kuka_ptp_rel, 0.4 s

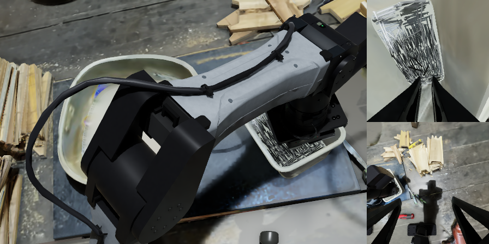R joints -13 75 95 -82 -7 -12, 272 -268 316, 48 2 -88, 2 -100 -1, 98. L joints -45 122 96 -65 1 -63, 282 -56 52, -3 0 -100, 31 -95 -1, 23. Camera 0 0 719, 42 19 -89, 7 -98 -17

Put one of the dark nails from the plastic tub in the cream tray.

L: PTP_REL {A1 0.15, A2 -0.43, A3 -2.05, A4 1.60, A5 -0.01, A6 -0.03}
L: GRIP(21.5)
